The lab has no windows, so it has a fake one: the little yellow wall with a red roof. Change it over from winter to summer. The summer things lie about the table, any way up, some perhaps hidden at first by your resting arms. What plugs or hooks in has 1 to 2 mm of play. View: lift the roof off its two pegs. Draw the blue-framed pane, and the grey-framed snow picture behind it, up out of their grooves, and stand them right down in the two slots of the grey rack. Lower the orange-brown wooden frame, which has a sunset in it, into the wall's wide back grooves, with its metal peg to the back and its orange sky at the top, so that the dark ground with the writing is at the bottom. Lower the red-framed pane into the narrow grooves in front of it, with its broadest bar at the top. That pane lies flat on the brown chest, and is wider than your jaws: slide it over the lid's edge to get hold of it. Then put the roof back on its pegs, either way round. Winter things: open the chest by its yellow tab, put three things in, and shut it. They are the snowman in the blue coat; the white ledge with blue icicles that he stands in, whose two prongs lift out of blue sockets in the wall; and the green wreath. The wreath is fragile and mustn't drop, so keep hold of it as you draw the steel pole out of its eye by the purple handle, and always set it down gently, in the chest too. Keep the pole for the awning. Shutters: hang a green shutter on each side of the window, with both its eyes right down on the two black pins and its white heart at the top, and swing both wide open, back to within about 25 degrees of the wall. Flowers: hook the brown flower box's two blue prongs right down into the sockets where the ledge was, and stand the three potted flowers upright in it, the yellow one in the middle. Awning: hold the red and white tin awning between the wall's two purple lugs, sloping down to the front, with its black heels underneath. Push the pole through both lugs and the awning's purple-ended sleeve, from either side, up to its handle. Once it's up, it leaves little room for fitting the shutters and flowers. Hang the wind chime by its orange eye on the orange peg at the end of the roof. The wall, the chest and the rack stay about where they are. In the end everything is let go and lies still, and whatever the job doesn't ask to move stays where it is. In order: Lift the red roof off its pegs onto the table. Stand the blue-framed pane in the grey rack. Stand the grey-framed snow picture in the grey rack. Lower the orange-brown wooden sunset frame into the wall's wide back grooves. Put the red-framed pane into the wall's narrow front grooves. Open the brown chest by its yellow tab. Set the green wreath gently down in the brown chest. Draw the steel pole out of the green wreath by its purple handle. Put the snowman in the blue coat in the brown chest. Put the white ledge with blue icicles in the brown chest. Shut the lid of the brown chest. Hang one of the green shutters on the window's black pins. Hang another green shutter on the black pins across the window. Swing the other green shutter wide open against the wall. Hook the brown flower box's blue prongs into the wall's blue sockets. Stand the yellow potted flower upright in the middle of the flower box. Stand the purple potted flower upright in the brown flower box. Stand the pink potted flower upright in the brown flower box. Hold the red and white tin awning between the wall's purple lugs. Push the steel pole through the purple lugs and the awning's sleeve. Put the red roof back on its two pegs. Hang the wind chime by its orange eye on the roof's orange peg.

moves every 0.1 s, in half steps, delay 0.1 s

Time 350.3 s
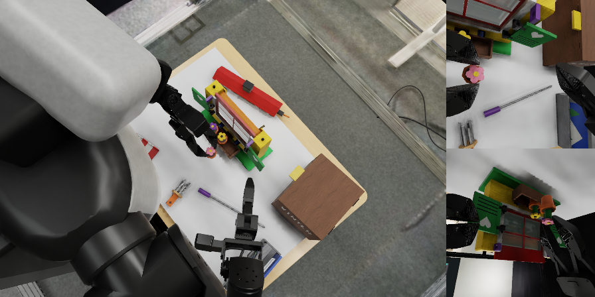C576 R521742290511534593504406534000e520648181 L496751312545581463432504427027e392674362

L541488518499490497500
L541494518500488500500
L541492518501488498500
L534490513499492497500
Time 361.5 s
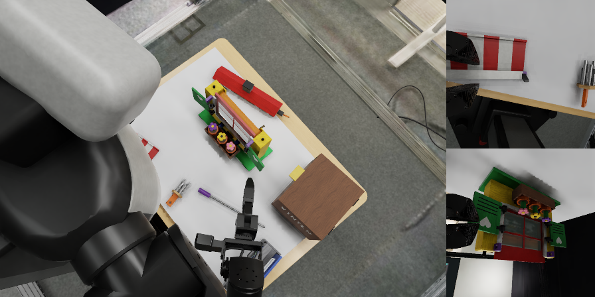C576 R521742290511534593504406534000e520648181 L421782320522588457443476422027e359654362

L496506502
L496506502502500501473
L496506502502500501473
L494504498501500503483
L493504500502500501487
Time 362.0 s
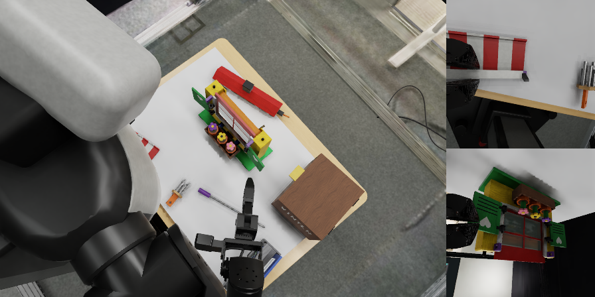C576 R521742290511534593504406534000e520648181 L421782320522588457443476421014e359654362

L493504500502500501487
L493504500502500501487
L493504500
L493504500
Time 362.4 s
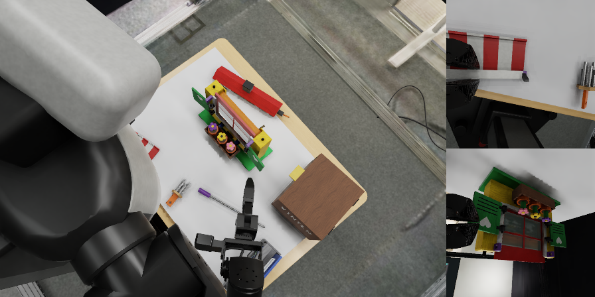C576 R521742290511534593504406534000e519648181 L421782320523588458443477421014e358654363

L493504500
L493504500
L493504500
L493504500
L493504500
L493504500
R492498502498498489500 L496478499
R486494503496494481500 L497452501
R471492504497492476500 L511444502503502495490
R472492503497490469500 L516450506507504490490
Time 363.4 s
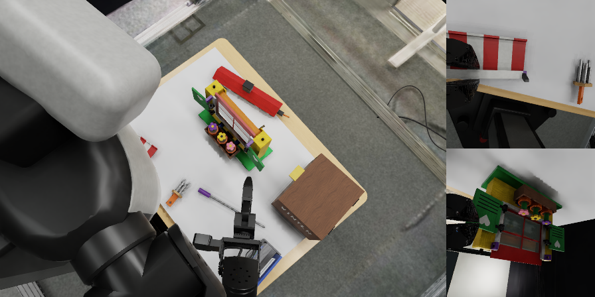C576 R520741291513534593489407535000e519648181 L421775320523589459443478421014e357650365

R464492503494490469500 L518468502513508487490
R467492502494490469500 L523486506520512484490
R466490504497490469500 L524492499522512481490
R469492503495490468500 L526496498525512481490
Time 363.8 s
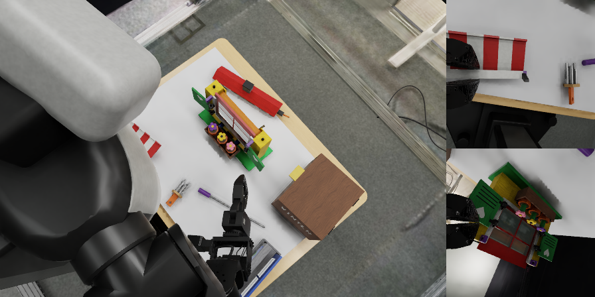C576 R514738292514533593463414536000e516650180 L426771323531590471436497423014e356647366

R468496501494490469500 L525496495525514481490
R471496500495492468500 L528496494523514479490
R471496500495492468500 L527496496525514481490
R468496501495490468500 L527498496525514481490
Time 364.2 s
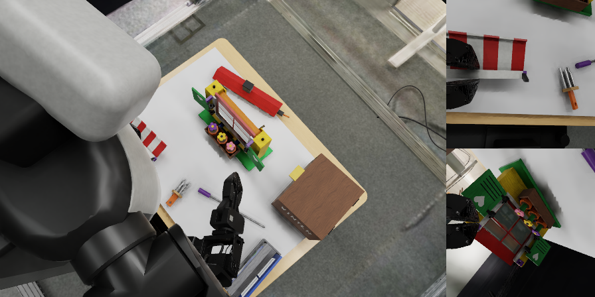C576 R509736293516533593441428536000e514653181 L432770324542589486430523433014e355649363

R473496501493490467500 L528496494523512479490
R473496501493490467500 L526498501525512481490
R474496502495490468500 L528500502525514481490
R476498501495490468500 L529500500525514481490
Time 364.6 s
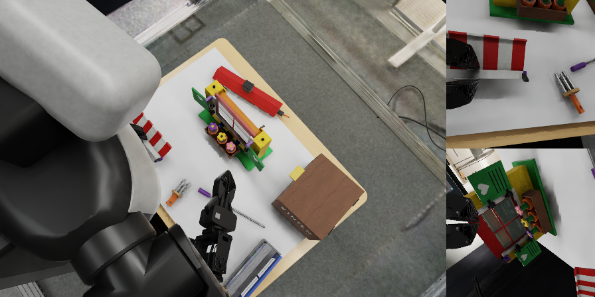C576 R504734294517532593422447533000e512655181 L439769324555583497429545446014e355653359

R473500501493490467535 L528500502527514482490
R474502502493492467535 L529500500525514481490
R476500503495492468528 L531500501526512479490
R476502503496490466511 L528500504528512480490e503526466
